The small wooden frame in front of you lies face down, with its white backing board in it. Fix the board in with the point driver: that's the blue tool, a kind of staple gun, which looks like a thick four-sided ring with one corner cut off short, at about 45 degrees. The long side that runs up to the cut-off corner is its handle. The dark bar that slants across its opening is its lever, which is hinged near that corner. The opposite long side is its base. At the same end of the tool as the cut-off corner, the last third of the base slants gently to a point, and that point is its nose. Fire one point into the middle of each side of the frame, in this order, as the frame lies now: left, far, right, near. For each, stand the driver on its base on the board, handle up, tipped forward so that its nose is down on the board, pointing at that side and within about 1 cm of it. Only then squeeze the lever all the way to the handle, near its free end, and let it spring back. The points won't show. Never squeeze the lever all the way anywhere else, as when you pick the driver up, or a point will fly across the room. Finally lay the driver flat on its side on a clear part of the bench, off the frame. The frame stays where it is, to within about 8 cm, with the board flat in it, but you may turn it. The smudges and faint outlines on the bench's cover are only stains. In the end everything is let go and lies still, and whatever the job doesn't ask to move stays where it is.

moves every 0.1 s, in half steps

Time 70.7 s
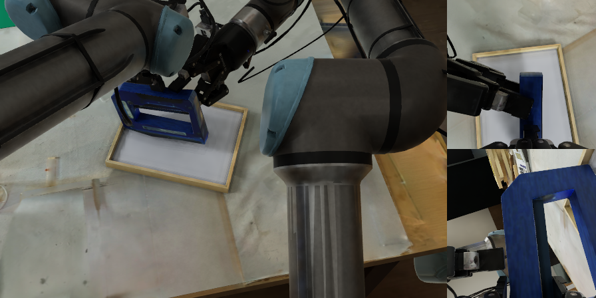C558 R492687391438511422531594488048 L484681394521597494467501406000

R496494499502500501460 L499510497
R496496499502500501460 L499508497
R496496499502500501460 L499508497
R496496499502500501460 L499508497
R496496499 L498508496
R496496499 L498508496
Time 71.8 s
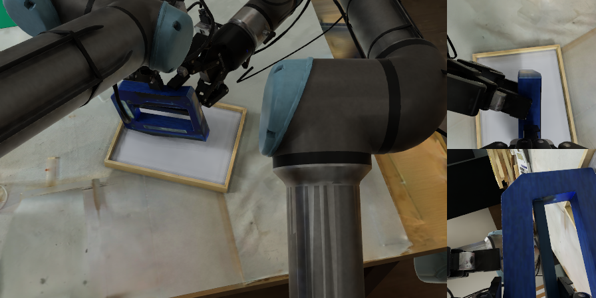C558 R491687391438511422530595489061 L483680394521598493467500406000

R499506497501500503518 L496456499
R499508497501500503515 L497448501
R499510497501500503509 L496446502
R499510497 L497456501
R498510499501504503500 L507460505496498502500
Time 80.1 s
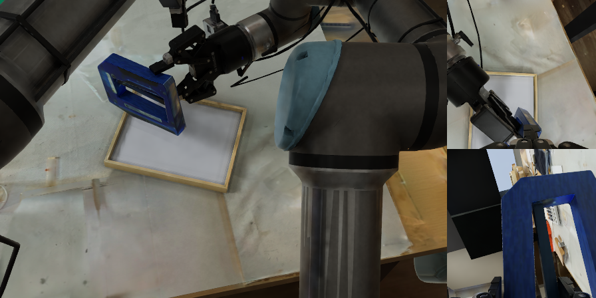C558 R482679393416505446518596480060 L494648398511595469479472406000

R474484509497534505500
R467480513495546507500
R463478516495558507500
R466480518494568505500
R474484516495578504500
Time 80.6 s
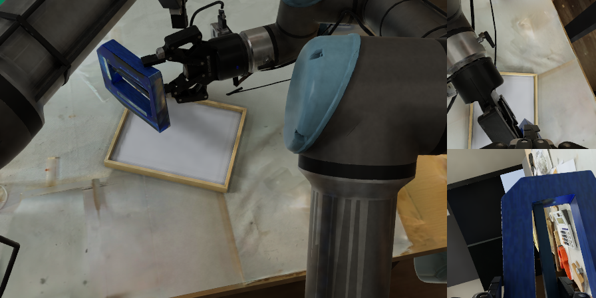C558 R478677395407501465511596475060 L494648398511595469479472406000

R487490513494584501500
R502500508496588499500
R520510499495590497500
R537520492495588494500
R552530480494586491500
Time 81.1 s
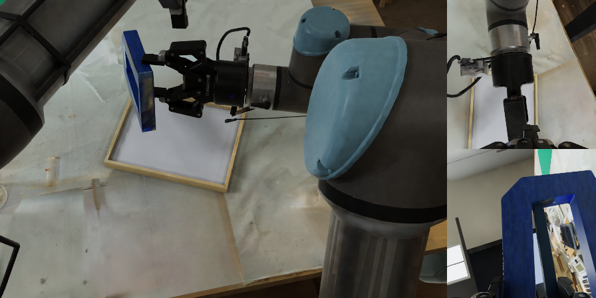C558 R477676396400501509498595470060 L494648398511595470479472406000

R564538471493580488500
R571542464493574488500
R569542460495564489500
R562536463495552489500
R548528470497538491500
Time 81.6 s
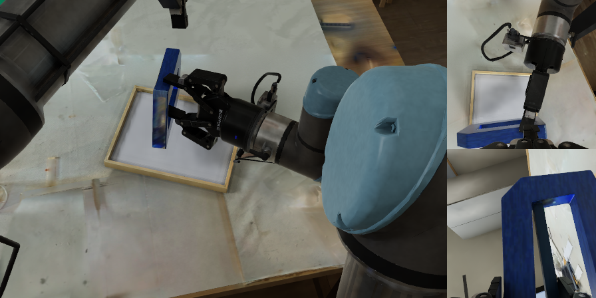C558 R487682391413507548491595469060 L494648398511595469479472406000

R532518478499524494500
R519512486499514497500
R510506492501506498500
R505502496
R503502499
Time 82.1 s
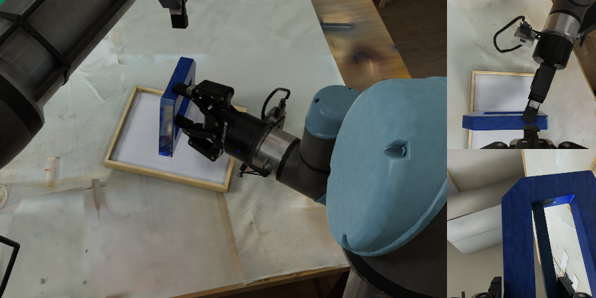C558 R490683389417509555491595469060 L494648398511595470479472406000

hold
hold
hold
hold
R500504500 L501512503
R501506498 L499524504
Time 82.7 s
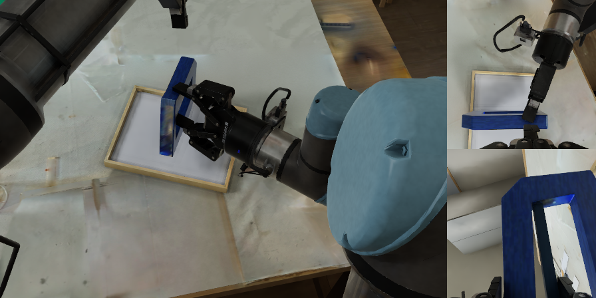C558 R490684389417509555491595470060 L494648398511595470479472406000

R503510499 L500536507
R504512498499502502500 L500544507
R504512498 L499548509
R505512496 L499550509
R506512499502502501500 L499552509
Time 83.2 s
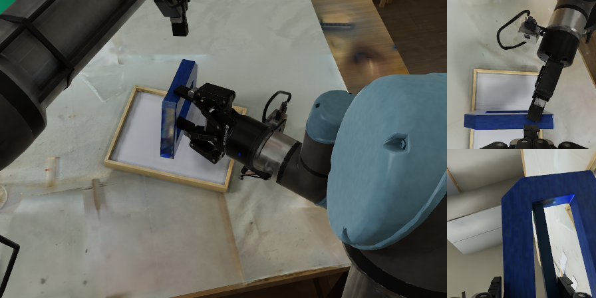C558 R491685389417509555490595470060 L494654399511595470479472406000

R506512499 L499548509
R506510499 L499548509
R503508499 L499548509
R501506498498500499500 L499550509
R500506500 L499550509
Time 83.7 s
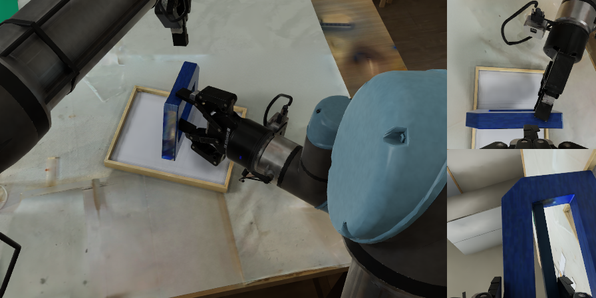C558 R491686389417508555490595471060 L494660400511595470479472406000

R500506500 L497550508
R500504500 L498548506
R500504500496500499500 L498544506
L498540506
L498538506
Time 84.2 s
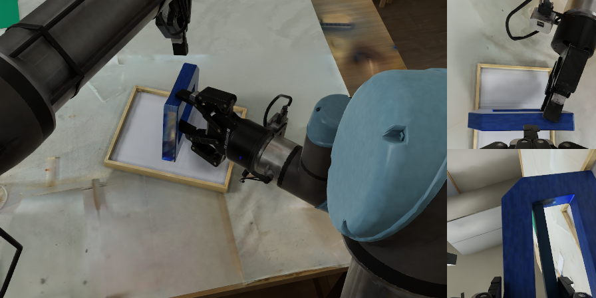C558 R491687388417509555491595470060 L494667401511595470479472406000

L499530504
L499526502
L498524499
L498524496
L498524496
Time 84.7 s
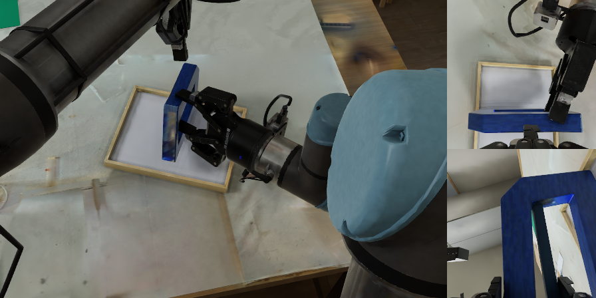C558 R491687388417510555491595469060 L493671402511595470479472406000

L498522496
L498518496
L498516496
L498514496
L501512496
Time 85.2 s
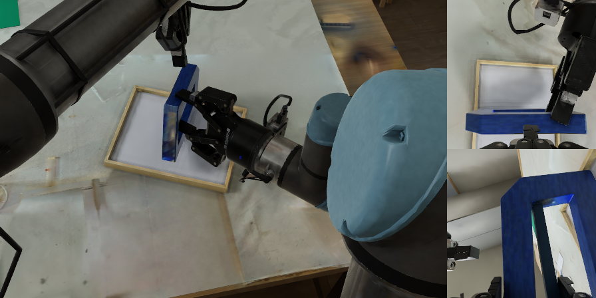C558 R491687388417510555491595469060 L493674401511595469479472406000

L501510496
L499510497
L499508497
L499508497
L499508497
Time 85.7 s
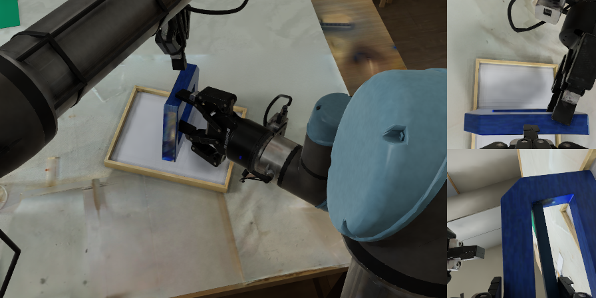C558 R491687388417510555491595469060 L493676401511595469479472406000

L501508496
L501508496
L501508496
L502506497
L501506498
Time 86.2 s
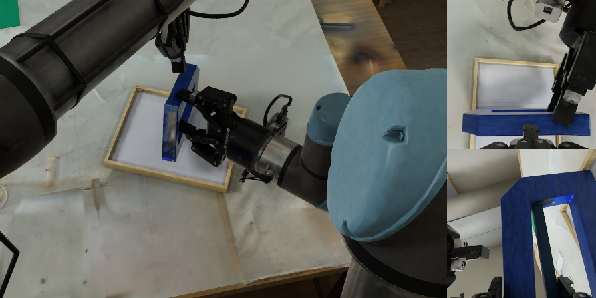C558 R491687388417510555491595469060 L493677400511595469479472406000

L501506498
L501506498
L501506498
L501504498
hold
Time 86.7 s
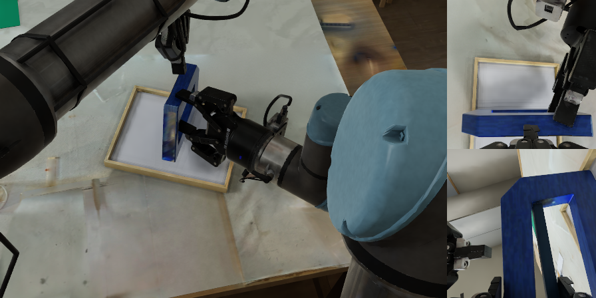C558 R491687388417510555491595469060 L493678400511595469479472406000

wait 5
L501502496503502507500
L503506492504504512500
L504508491505504518500
L502510489504506519500
L502510489502506521500
L502510489504506519500
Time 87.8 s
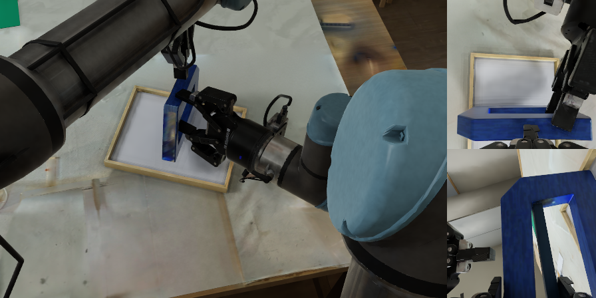C558 R491687388417510555491595469060 L494679399503596471479472406000

L503510492502506518500
L502510494503504514500
R500502500498500499460 L501510496500502510500
R500500500498500499460 L499510497501502506500
R500500500498500499460 L499510497
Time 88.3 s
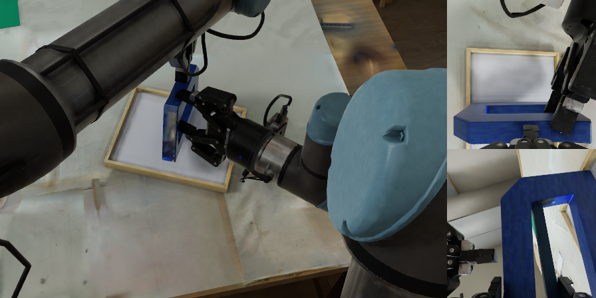C558 R491687388417510555491595469060 L494680398496596472479472406000

L499510497
L499510497
R500498500 L499508497
R500496500 L499508497
R500494500 L499508497
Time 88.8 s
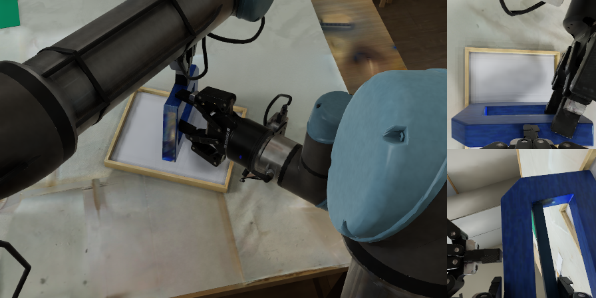C558 R491687388417510555491595469059 L494681397495596473479472406000

R500494500 L499508497
R502492501500500500460 L499510497
R502492501500500500460 L498510496
R501492503500500500460 L498510496
R501492503500500500460 L498512496
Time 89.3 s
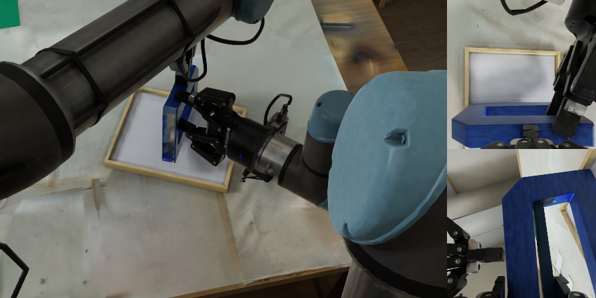C558 R491687388417511555491594468052 L494681397496596473479473406000

R501490503500500500460 L498512496
R501492503500502500460 L498512496
R501492503502502501460 L498512496
R501492503502502501460 L499512497
R501494503502502501460 L499512497
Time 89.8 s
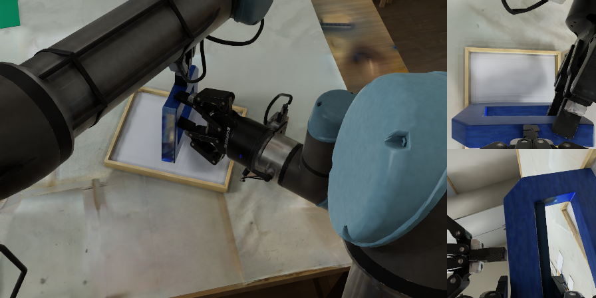C558 R491686388417511555491594468047 L494681397496596473479473406000

R501494503502500501460 L499510497
R501494503500500500460 L499510497
R501494503500500500460 L499510497
R501494503 L498510496
R501498503501500498515 L500500500
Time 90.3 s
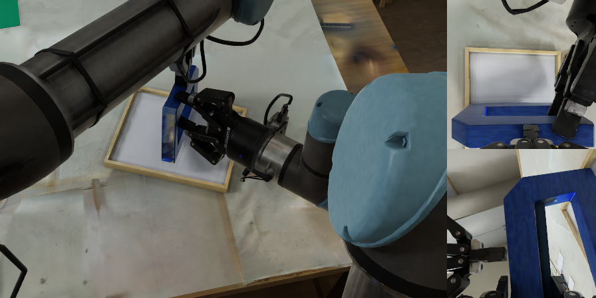C558 R491686388417511555491594468047 L494681397496596474479473406000

R499500502503500499515 L501488503
R499502502503500499515 L499480504
R499504502503500499531 L499468504
R497506501503500499531 L501460506
R498510499501500498518 L499458504
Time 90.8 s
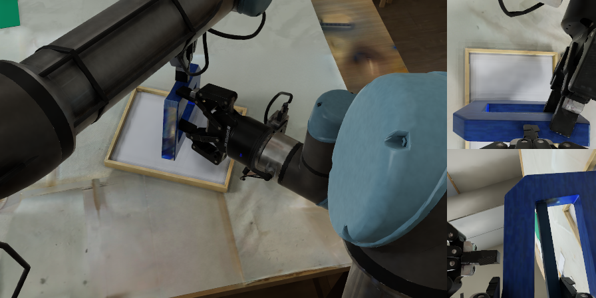C558 R491686389417510555491595469066 L494678397495596473479472406000

R497512498501500498515 L498454503
R498514496501500498509 L499452502
R498514496 L499450502
R498514496 L499454502
R498514496 L500454500499506497500
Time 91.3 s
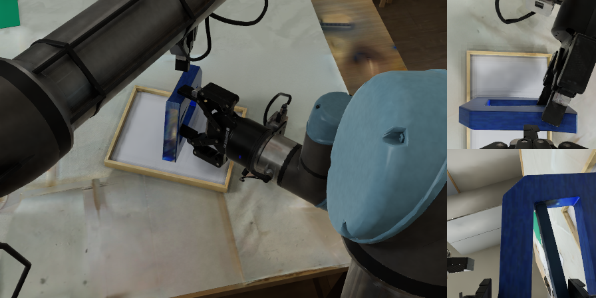C558 R491687389417510555492595470078 L494671397495596473479472406000

R497514498 L504454498497512493500
R497516498501500498500 L506454495497518491500
R497516498 L506458495497518491500
R498512496501500498490 L507456493496522488500
R499510497500500500490 L507456493496524488500
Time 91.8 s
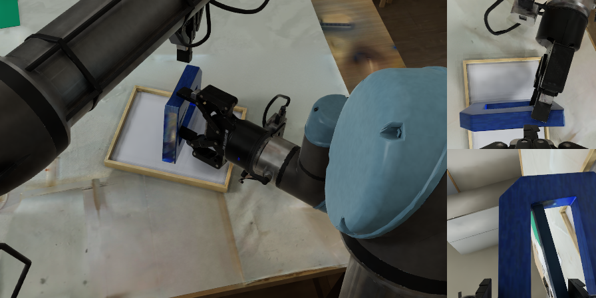C558 R491688389417510555492595471078 L495665397497596472470472409000

R499506497500500500490 L508454491496528485500
R499506497 L506462495498522489500
R502502497500500500485 L508462491497526486500
R502500497500500500490 L510462490496530485500
R502498497499500502490 L508468491496526485500
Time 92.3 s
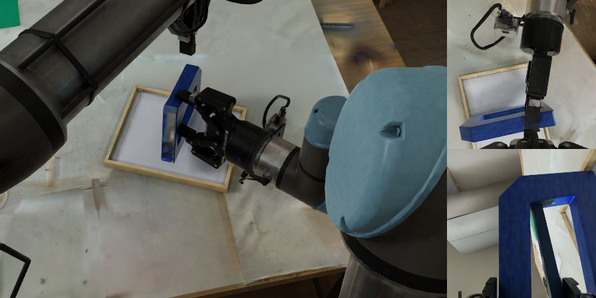C558 R491688388417510555492596472068 L496660396499595470457473414000

R504494498499500502490 L511472491494530484500
R504490498499500502492 L512476489495534482500
R503482499 L512484489495536482500
R503476499 L512490489495534482500
R501470498 L511496491495532482500
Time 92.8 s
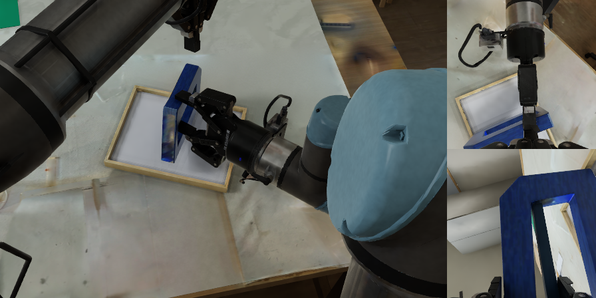C558 R491687388417509555492595471060 L499656394503595468439476424000

R500472500 L508500491495526487500
R501474503501514498500 L508504491496528485500
R501478506501528498500 L508510491496528485500
R501482506501532498500 L510510492496528485500
R501484506500544500500 L506510495497520491500
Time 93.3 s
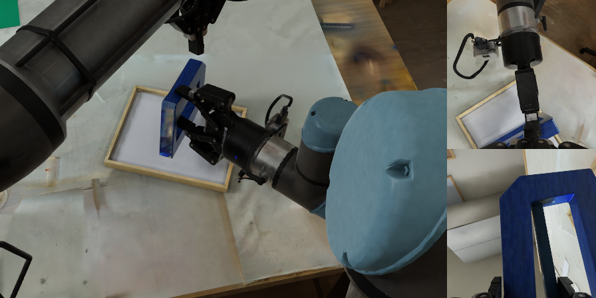C558 R491684388422510562490595472060 L500656392506594465427480435000

R503484507500550500500 L504508498497514493500
R503484507500558500500 L501506498498506496500
R504484505502562501500 L500506500
R504484505502566501500 L500504500
R505486503502566501500 L497504501
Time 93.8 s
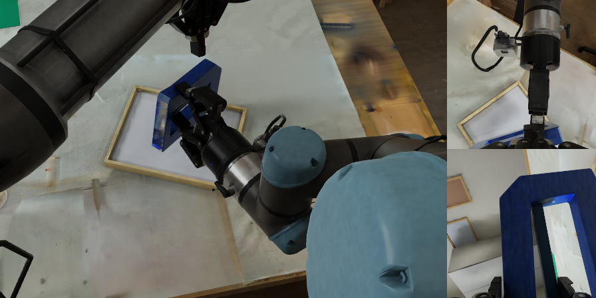C558 R491682390444510582482595476060 L501656392506593464424481438000

R505488503502568501500 L497504501
R505490503503568499500
R507490505503568499500
R505496503501568498500
R505498503500568500500
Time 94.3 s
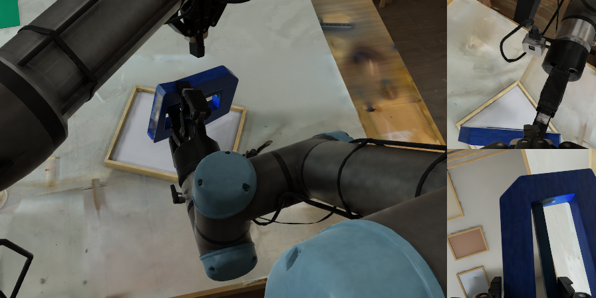C558 R492681391476510597475596484060 L500657392506593464424481438000

R503502502500568500500
R502502501500562500500
R503504499500558500500
R501504498500552500500
R501504498502546501500
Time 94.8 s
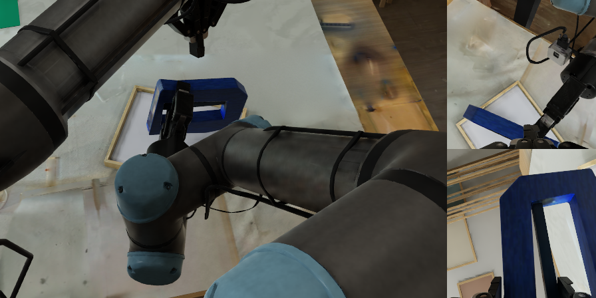C558 R493682391508510599472596493060 L500657392506593464424481438000

R501506498502544501500
R500506500502540501500
R500506500500534500500
R500506500501534498500
R500506500501534498500
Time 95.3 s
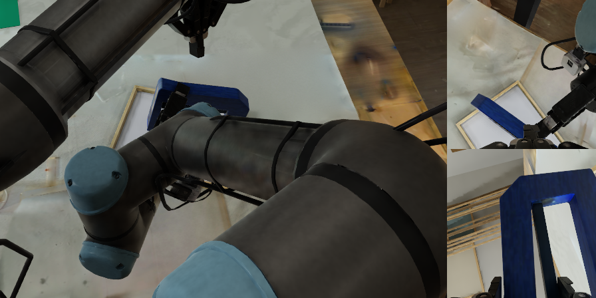C558 R493683391528509596471596499060 L500657392506593464424481438000

R502506501501534498500
R500504500500534500500
R500504500500524500500
R500502500500516500500
R500500500500510500500
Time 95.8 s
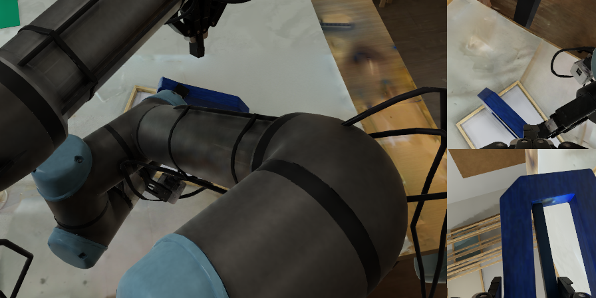C558 R493684392541509591471596504060 L500657392506593464424481438000

hold
hold
hold
hold
hold
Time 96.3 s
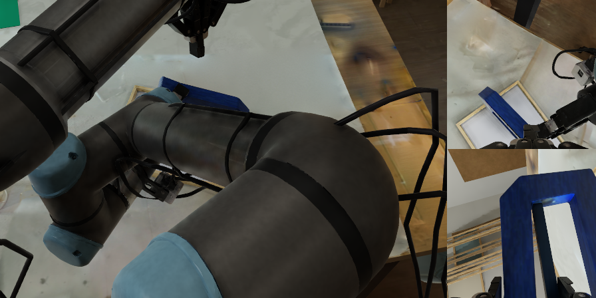C558 R493684392543509590471596504060 L500657392506593464424481438000

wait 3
R499502497 L506510495
R496502495501498503500 L511520491
R495504494 L516530487
R493504493501498506500 L520536485
R493504493503498507500 L521538483
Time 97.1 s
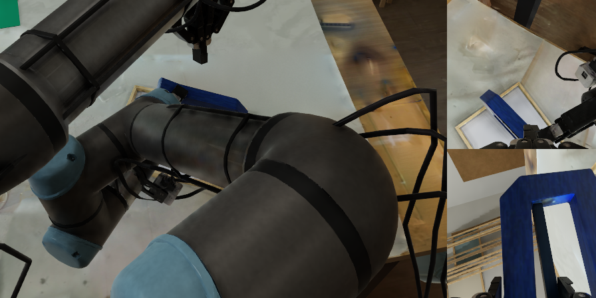C558 R493684391543509590470595504060 L502660390506593464424481438000

R495504494501498506500 L519536484
R496506495 L520538482
R499508497 L520538482
R502510497 L520538482
R502512497 L520536482
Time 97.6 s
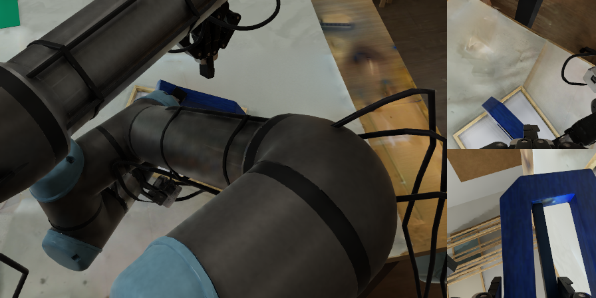C558 R492685390542510590468595505060 L505665388506593464424481438000

R504512498 L519534484
R504512498 L517532485
R503512499 L516528487
R503510499 L511522491
R503508499 L506520495
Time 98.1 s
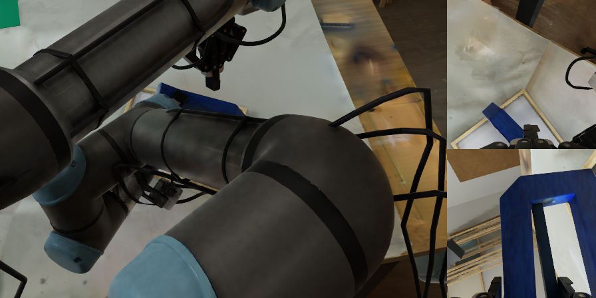C558 R492686390542510590468595505060 L507669386506593464424481438000

R503506499 L502520497
R503506499 L498520499
R502506501 L498520499
R502504501 L497520501
R502504501 L497518501
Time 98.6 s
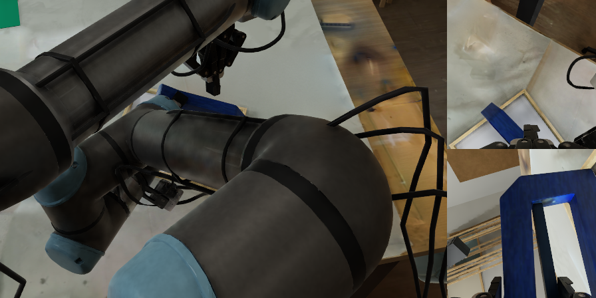C558 R493687390542510590468595505060 L507672385506593464424481438000

L494518501
L494518501
R500502500502500501500 L494516501
L496516502
L496514502
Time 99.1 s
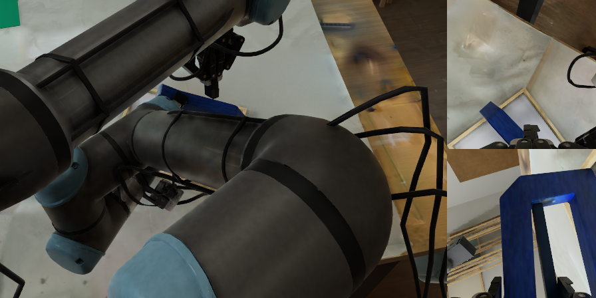C558 R493687390542510590468594505060 L507674385506593464424481438000

L496514502
L496514502
L496514502
R501502498 L497514501
L497512501
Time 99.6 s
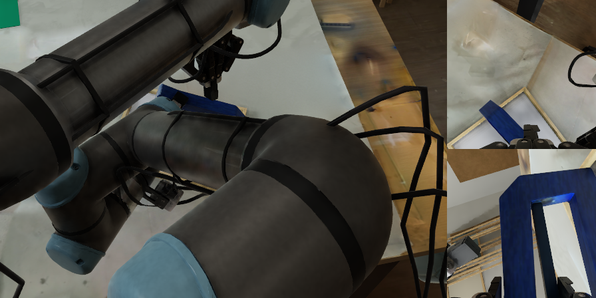C558 R493687390542509591467594505060 L506675385506593464424481438000

R501504498 L497512501
L494512501
L494514501
L494514501
L496512502
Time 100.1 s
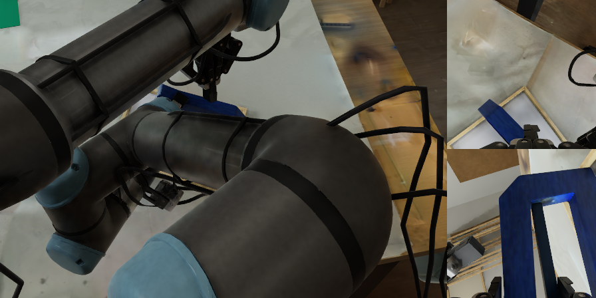C558 R493687390541509591467594506060 L506677385506593464424481438000

L497510501
L499508502
L499506502
L499506502
L499504502
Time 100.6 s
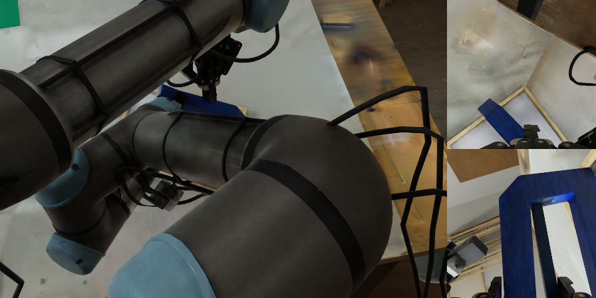C558 R493687390541509591467594506060 L506677385506593464424481438000

hold
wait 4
L498502499
L496506499
L493508500
L493510500
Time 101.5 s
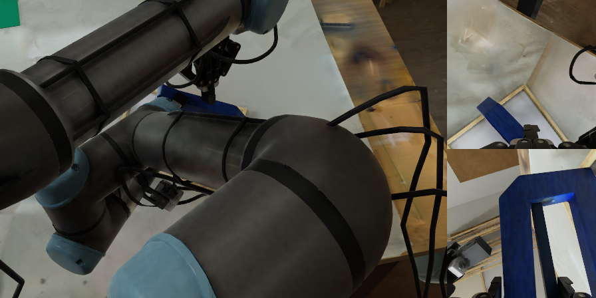C558 R493687390541509591467594506060 L505679386506593464424481438000

L493508500
R501502498500500500460 L494508501
R501502498500500500460 L496508499
R501500498500500500460 L497508501
L497508501
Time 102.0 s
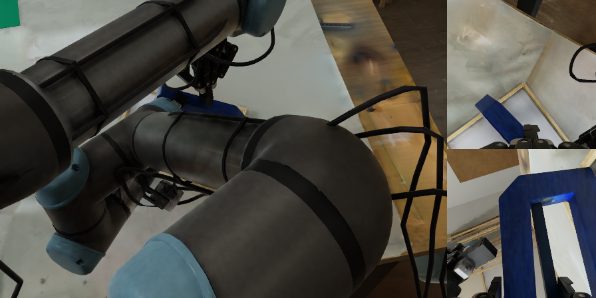C558 R493687390541509591467594506060 L505680386506593464424481438000

L497506501
R501498498 L497506501
R501496498 L496508499
R501494498 L496508499
R501492498 L496508499
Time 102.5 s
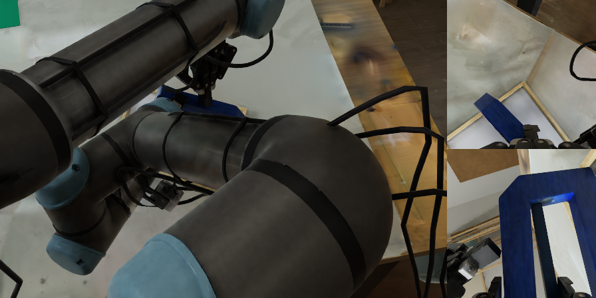C558 R493687390541509591467594506059 L504681386506593464424481438000

R500492500 L496508499
R500490500 L497508501
R500492500500502500460 L497508498
R501490498500502500460 L497508498
R501490498500502500460 L497510498
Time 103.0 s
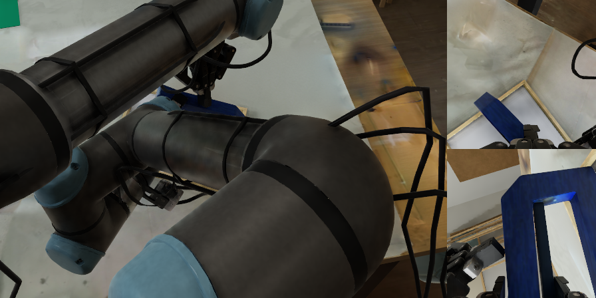C558 R492687390541509591467594505052 L504681386507593464424482438000

R503490499500502500460 L497508498
R503492499500502500460 L497508498
R503492499500502500460 L497508498
R503492499500502500460 L498508496
R503492499 L498508496
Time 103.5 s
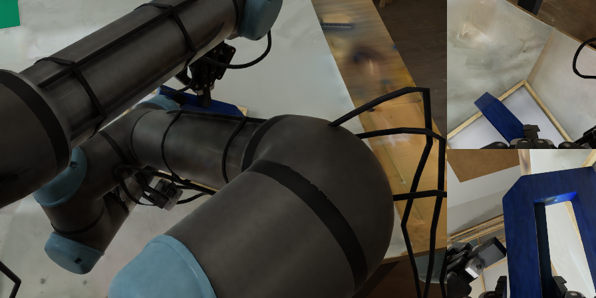C558 R492686390541510590467594505049 L504681386507593464424482438000

R503494499 L498508496
R503494499 L498508496
R503494499 L498508496
R502496501500500500514 L501496496
R502498501500500500514 L503484495
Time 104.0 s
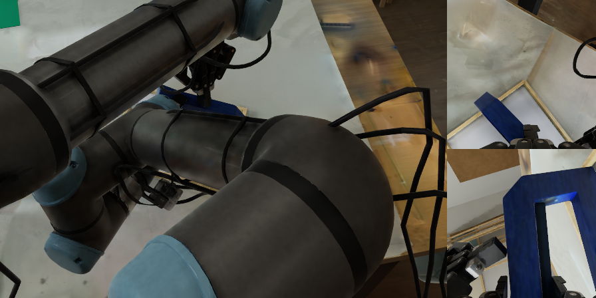C558 R492686390542510590467594505048 L504681386507593464424482438000

R502500501500500500514 L506472495
R501502503501500498530 L504462501
R501504503501500498530 L505454506
R499504502499500497517 L500450510
R499506502499500497515 L499450512
